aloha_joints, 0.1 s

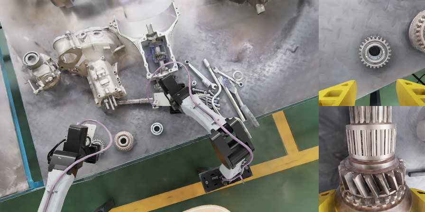R joints 17 107 68 -38 9 -60, 369 -223 42, 26 -8 -96, 93 -24 27, 71. L joints -28 87 68 -58 0 0, 272 166 135, 19 -10 -98, -46 -89 0, 42. Camera 130 -64 1187, 20 -7 -98, -33 -94 0
[-0.496, 1.512, 1.181, -1.017, -0.003, -0.007, 0.44, 0.296, 1.870, 1.184, -0.658, 0.151, -1.039, 0.76]

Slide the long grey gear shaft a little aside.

[-0.496, 1.512, 1.181, -1.017, -0.003, -0.007, 0.44, 0.293, 1.875, 1.174, -0.626, 0.149, -1.034, 0.91]
